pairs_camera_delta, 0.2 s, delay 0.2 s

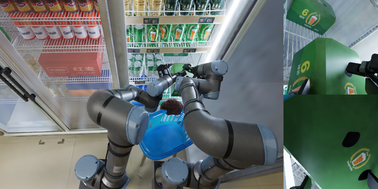R 309 -139 1111, -23 -3 97, -82 -53 -21, 88. L 237 -134 1087, 57 -35 75, 74 -20 -65, 88. Camera 984, 2 -54 -84

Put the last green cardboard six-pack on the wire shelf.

R: position x=-9 y=-29 z=+18 rotation rx=+3.9 ry=-0.5 rz=-0.1 | L: position x=+5 y=-26 z=+13 rotation rx=+3.6 ry=+1.3 rz=-0.3
